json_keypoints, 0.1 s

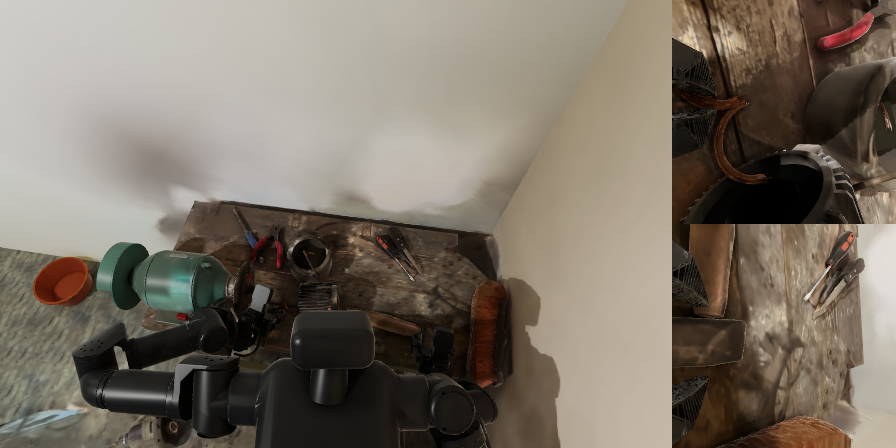R 248 -292 60, 71 -15 -69, -21 -98 -1, 64. L 341 192 14, 56 -23 -80, -39 -92 0, 12. Camera -141 -29 1297, 54 3 -84, 3 -100 -1
{"right": {"points": [162.8, -274.8, 143.0, 256.3, -251.5, 60.3, 238.8, -333.3, 59.7]}, "left": {"points": [274.0, 220.5, 109.1, 334.7, 177.6, 13.5, 347.1, 207.3, 13.5]}}

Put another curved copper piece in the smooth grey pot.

{"right": {"points": [163.0, -274.7, 143.0, 256.6, -250.9, 60.2, 238.9, -333.7, 59.6]}, "left": {"points": [274.6, 220.0, 110.1, 338.2, 183.1, 14.8, 345.8, 201.6, 14.8]}}
